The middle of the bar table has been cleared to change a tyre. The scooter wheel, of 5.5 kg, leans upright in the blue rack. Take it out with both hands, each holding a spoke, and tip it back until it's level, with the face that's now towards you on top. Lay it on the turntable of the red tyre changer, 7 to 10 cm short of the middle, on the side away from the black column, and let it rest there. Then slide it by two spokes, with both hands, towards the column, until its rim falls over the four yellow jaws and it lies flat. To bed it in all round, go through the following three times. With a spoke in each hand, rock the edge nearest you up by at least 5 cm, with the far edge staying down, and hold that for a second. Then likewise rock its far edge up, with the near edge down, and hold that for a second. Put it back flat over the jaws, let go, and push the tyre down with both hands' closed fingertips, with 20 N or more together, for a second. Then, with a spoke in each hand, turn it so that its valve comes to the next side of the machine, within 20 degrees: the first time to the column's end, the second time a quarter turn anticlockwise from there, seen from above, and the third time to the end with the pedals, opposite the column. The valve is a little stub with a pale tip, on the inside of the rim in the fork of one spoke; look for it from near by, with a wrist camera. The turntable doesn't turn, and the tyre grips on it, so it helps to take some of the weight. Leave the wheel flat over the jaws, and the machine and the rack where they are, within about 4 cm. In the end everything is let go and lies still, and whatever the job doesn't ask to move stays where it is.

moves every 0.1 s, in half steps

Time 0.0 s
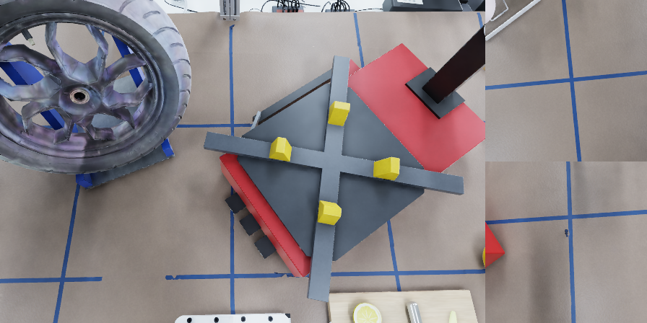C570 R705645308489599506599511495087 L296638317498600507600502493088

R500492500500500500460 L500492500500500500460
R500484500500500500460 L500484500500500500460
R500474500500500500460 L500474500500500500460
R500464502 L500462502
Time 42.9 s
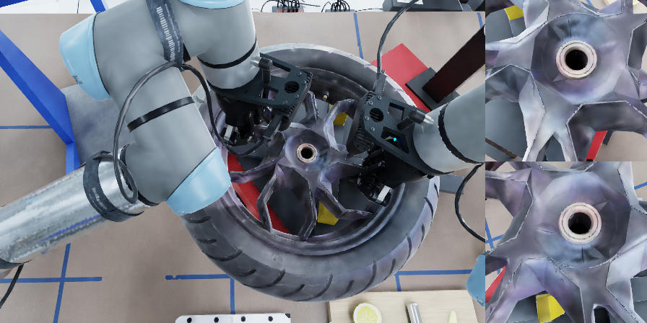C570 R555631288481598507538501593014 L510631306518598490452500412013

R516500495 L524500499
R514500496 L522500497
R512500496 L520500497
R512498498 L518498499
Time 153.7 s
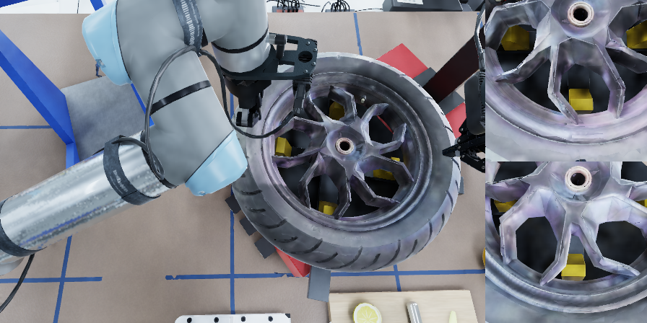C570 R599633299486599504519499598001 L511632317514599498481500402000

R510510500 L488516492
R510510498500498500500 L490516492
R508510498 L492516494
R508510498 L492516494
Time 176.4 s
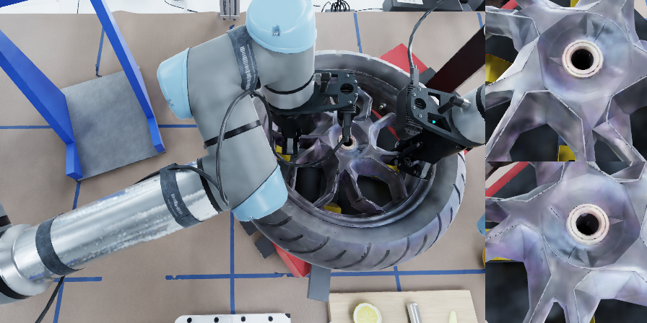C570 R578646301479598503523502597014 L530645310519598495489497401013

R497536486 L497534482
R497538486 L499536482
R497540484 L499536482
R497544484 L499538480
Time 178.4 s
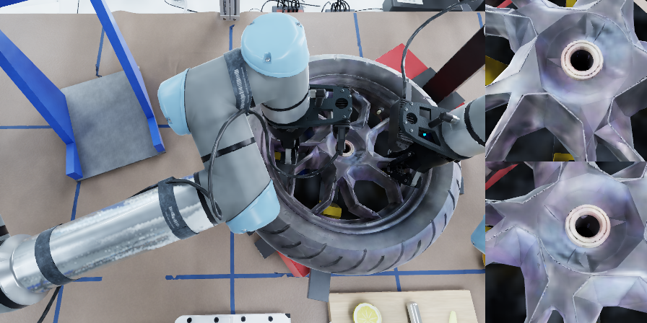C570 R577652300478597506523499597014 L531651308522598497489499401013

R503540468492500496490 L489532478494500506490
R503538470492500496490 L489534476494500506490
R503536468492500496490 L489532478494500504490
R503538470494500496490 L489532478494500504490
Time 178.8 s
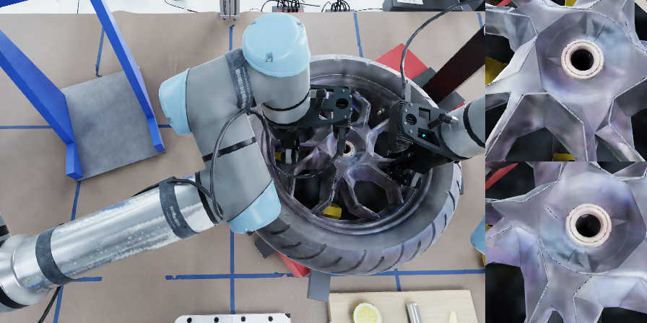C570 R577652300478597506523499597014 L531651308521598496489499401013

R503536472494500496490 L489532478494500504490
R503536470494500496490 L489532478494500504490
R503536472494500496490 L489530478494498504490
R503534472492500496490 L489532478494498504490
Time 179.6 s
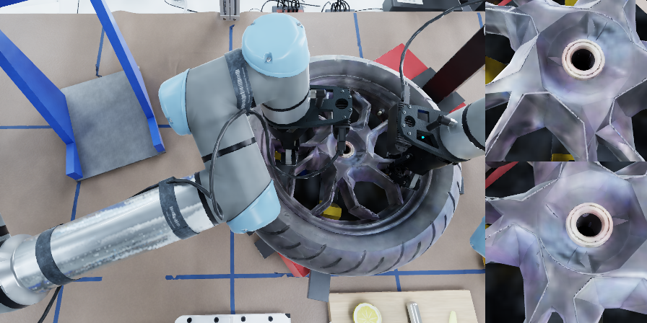C570 R577653299478597506523499597014 L531651307522598496489498401013

R503532474492500496490 L489530480496500504490
R503530474494502498490 L489530480496500504490
R503528474492500498490 L489530480496500504490
R503528474492500498490 L489530480494500504490
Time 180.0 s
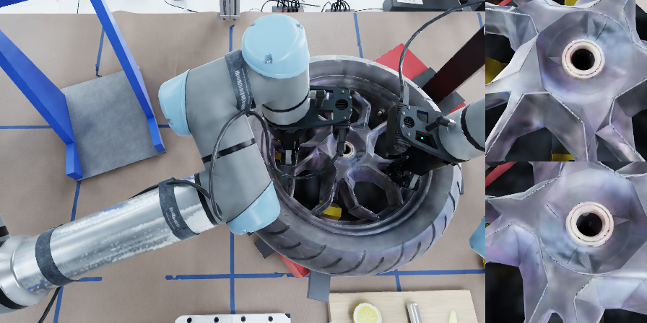C570 R577653299478597506523499597014 L531651307522598497489499401013

R503528474492500498490 L489530480494500504490
R503528474492500498490 L489530480494500504490
R505526476492500496490 L489530480496500504490
R503526474492500496490 L489530480496500504490
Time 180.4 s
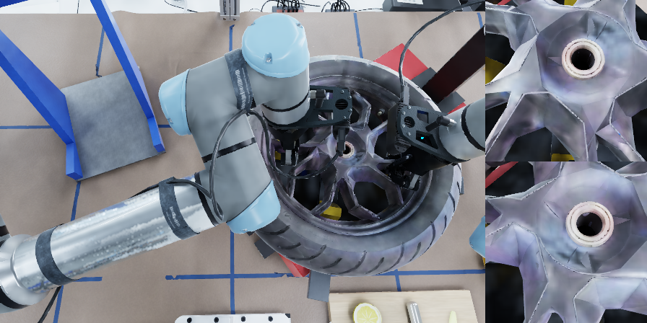C570 R577654299478597506523499597014 L531651307522598496489498401013

R503526476494500496490 L489530482496500504490
R503524476494500496490 L489528482496500504490
R505524476494500498490 L489528482496500504490
R503524476494500498490 L489528482496500504490
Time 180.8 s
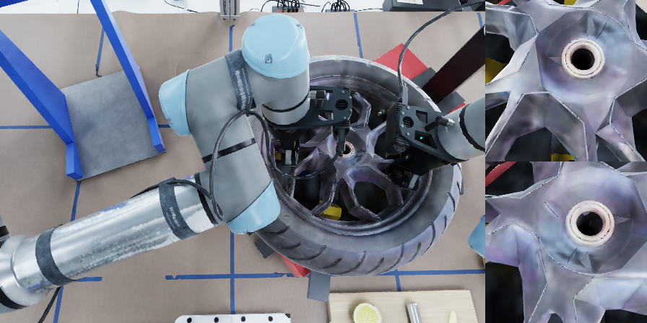C570 R577654299478597506523499597014 L531651307522598496489499401013

R503524476 L489528482496498504490
R503522476494500498490 L489528482496498504490
R503524476492500498490 L489528482496498504490
R505524476494500498490 L489528482496500504490
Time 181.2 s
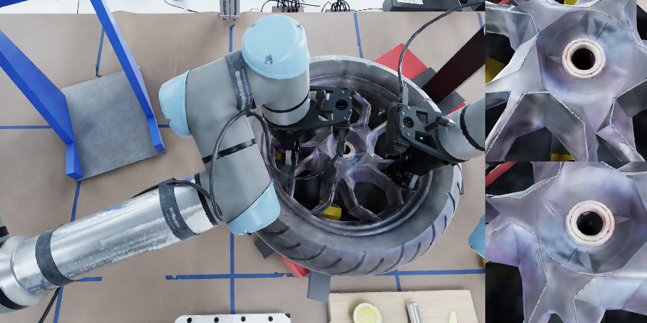C570 R577654299478597506523500597014 L531652307522598496489499401013

R505524476494500496490 L489528482496500504490
R505522476494500496490 L489528482496500504490
R505522476494500496490 L489528482496500504490
R505522478494500496514 L489528482496500504514
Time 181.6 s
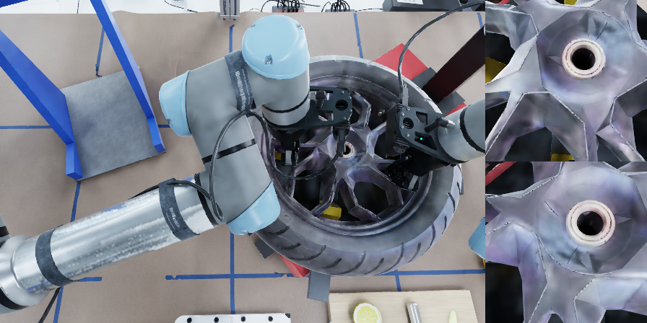C570 R577654299478597506523499597014 L531652307522598496489499401013

R503522478494502498510 L489528482494500504511
R500500500500500500510 L500500500500500500511
R500500500500500500510 L500500500500500500511
R500500502500500500508 L500500500500500500509
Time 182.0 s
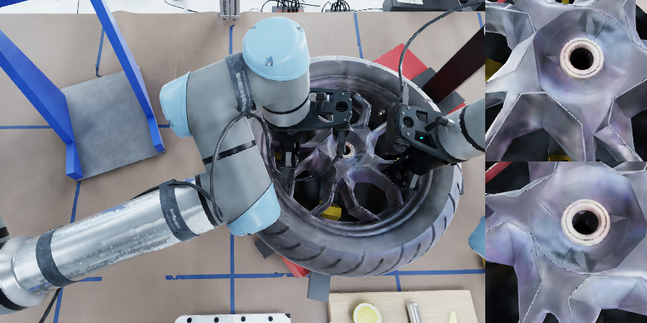C570 R577654300479597506523499597024 L531652307522598496489498401026

R498500498 L500496504
R504496502 L498498504
R506496502
R506498502
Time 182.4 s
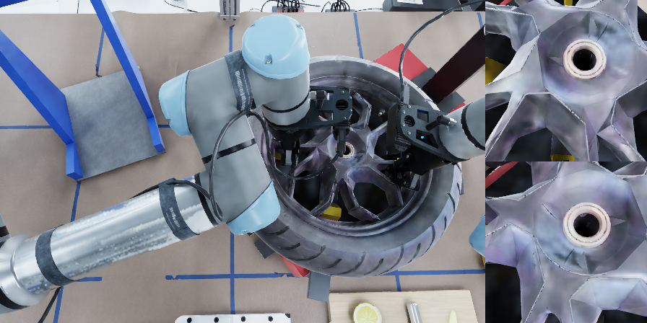C570 R577653299478597506523500597024 L531651307522598496489499401024

R508500502
R506502502
R506504502
R506504500
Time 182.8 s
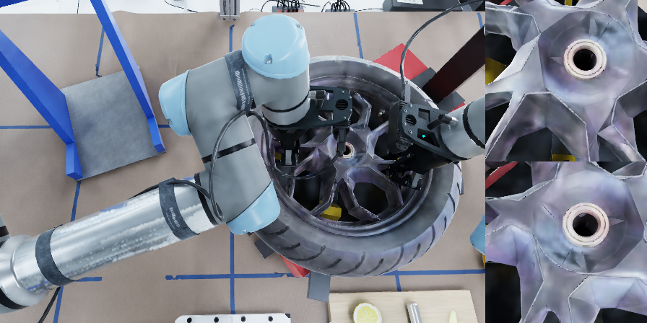C570 R577653300478597506523500597024 L531651307522598496489499401024

R506504500
R504504500
R504504500
R502504500
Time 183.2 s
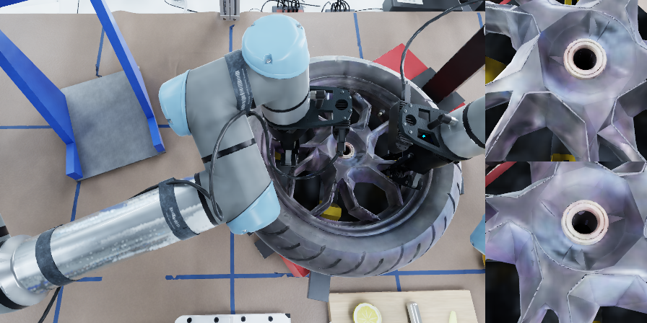C570 R578653300478597505523500597024 L531651307522598496489499401024

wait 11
R500496500 L500498500
R502494500 L500496500
R502490498 L500494500502502500500
R504490498500502498500 L500494500
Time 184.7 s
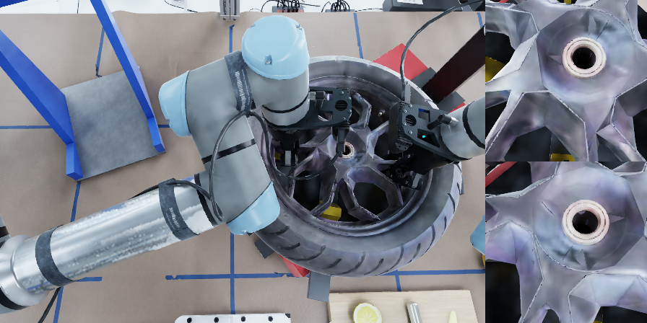C570 R577653299478597505523500597024 L531652307522598496489499401024

R504490498 L500494500
R504492498 L498494500
R504492500 L498496500
R504492500 L498496500
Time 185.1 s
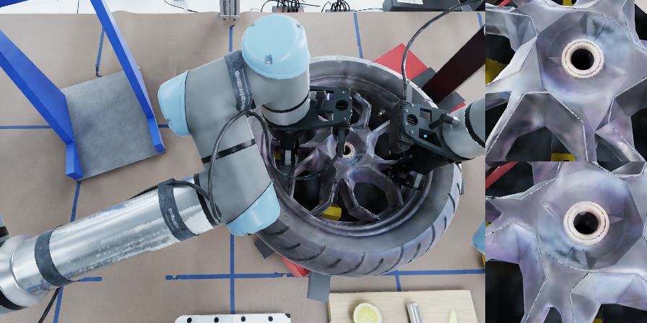C570 R578652299479598505523500597024 L531651307522598497488499401024

R504492500 L498496500500502502500
R504492500498502498500
R504492500 L498496502
R504492498 L500494502
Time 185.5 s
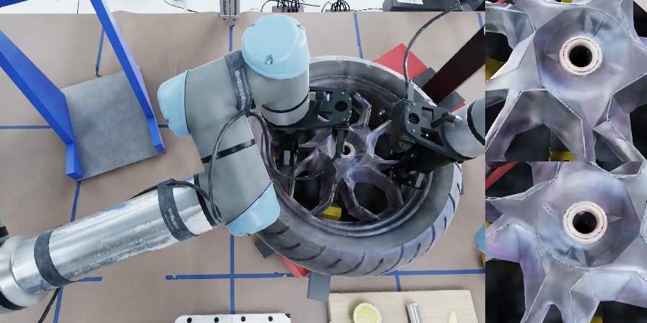C570 R578651299479598505524500597024 L530651307521598497488499401024

R502492500 L502492502
R502492500 L502492502
R502492500 L502492504502502500500
R502492498500502500500 L502492504
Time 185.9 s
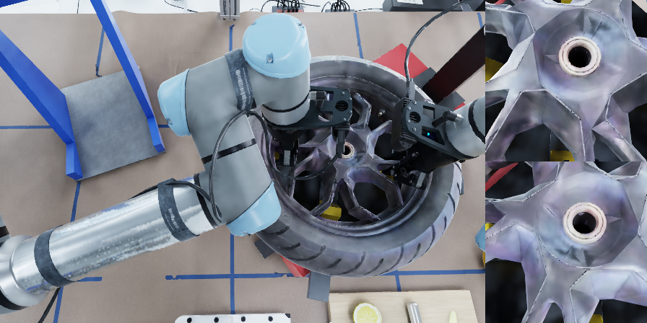C570 R578650299480598505524500597024 L530651307520598497487499401024

R502492498 L502492504
R502494498500502500505 L500494502500502500505
R504496500500502498505 L500496502500500500505
R504498500500502498505 L500498502500500500505
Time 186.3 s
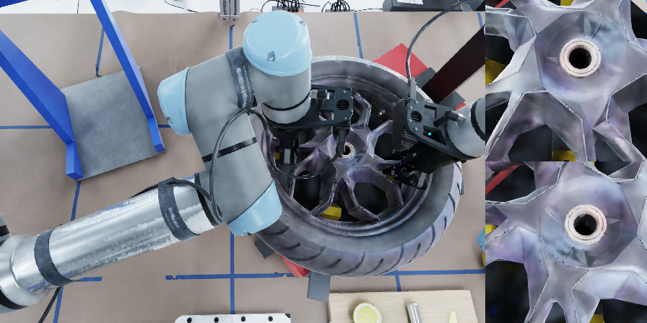C570 R578649298480598505525500597026 L530650307520598497486500401025

R504498502500502498505 L500500500500500500505
R502500502
hold
hold
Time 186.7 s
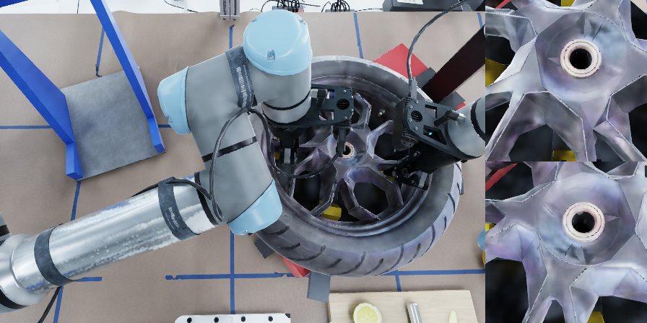C570 R579649298481598505526500597029 L530650307520598497486500401029

hold
R498502500500498502495 L500504498500500500495
R498504500500498502495 L500504498500500500495
R498506500502498502495 L500506498500500500495
R498506498500498500490 L500508498500500500490
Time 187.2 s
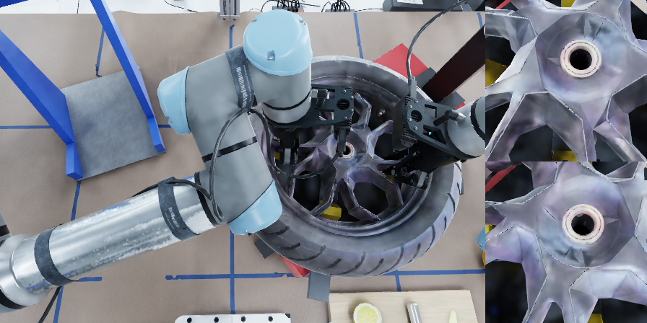C570 R578649299480598505525500597025 L530650307521598497486500401025

R500508498500498500495 L500510498500500500494
R500506498500500500493 L498508498500500500493
R500502498500500500493 L498504500500500500493
R500500498500500500494 L498502500500500500493
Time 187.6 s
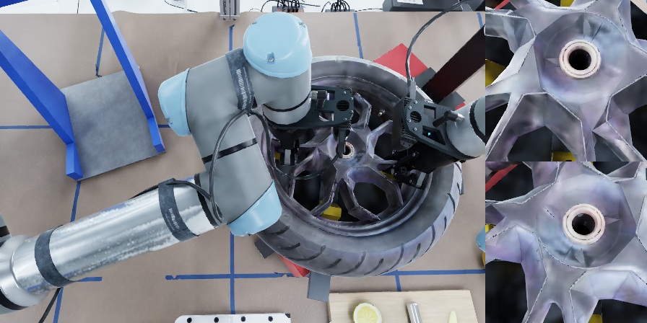C570 R578650299480598505525500597019 L531650307521598497486500401019

R500500498500500500494 L498502500500498500495
hold
hold
hold
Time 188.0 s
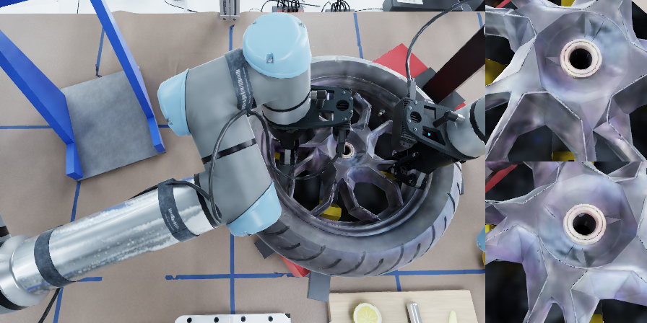C570 R578650299480598505525500597015 L530650307521598497487500401014

hold
R502500500500500500486 L500500498500500500486
R502500500500500500486 L500500498500502500486
R502500500500500500486 L500500500500502500486
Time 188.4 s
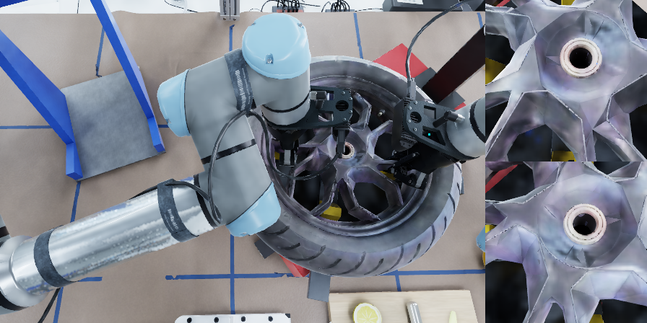C570 R578650298480598505525500597014 L530650307521598498487500401014

hold
R502500500500500500487 L500500500500502500487
R502500500500500500487 L500500500500500500487
R500500502500500500487 L502496500500500500487
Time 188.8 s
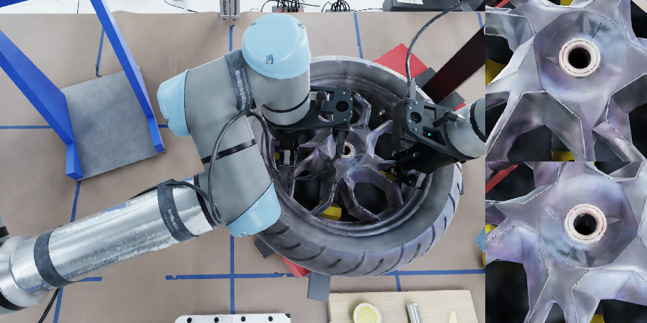C570 R578650298480598505525500597014 L530650307521598498486500401013

R498498502 L502494502
R498496502 L504492502
R496494504 L504490504
R496494504 L506486504
R496492504 L506484504
R496490504 L506482504
